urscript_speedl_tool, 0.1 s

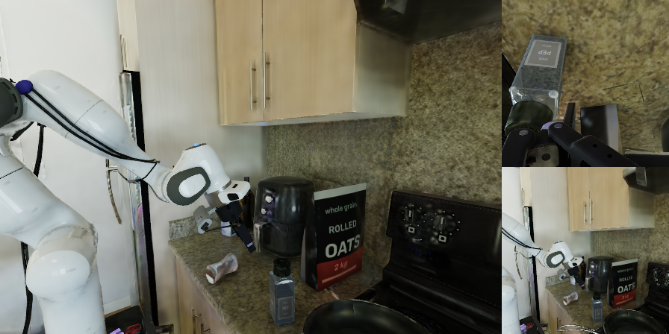R -15 341 688, 40 90 14, -32 -1 95, 89. Camera 530, 0 14 99, 100 2 0

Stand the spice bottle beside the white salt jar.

speedl(in_tool([-0.001, -0.122, 0.001, 0.08, -0.13, 0.16]), a=5)
rq_move(1)
